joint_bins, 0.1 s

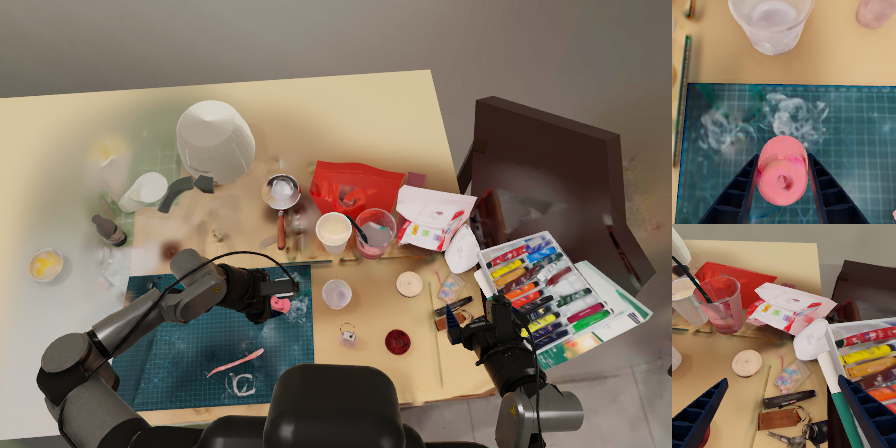R joints 18 -22 -33 -143 122 -70 71, 345 -309 176, 80 23 -56, 27 -96 0, 101. L joints -44 58 -50 -100 -96 -58 -47, 364 123 31, 7 -50 -86, -99 -14 0, 42. Camera 66 -34 1246, 39 2 -92, 5 -100 0

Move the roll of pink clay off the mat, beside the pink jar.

128 128 128 128 128 128 128 255 128 128 128 127 128 129 127 77
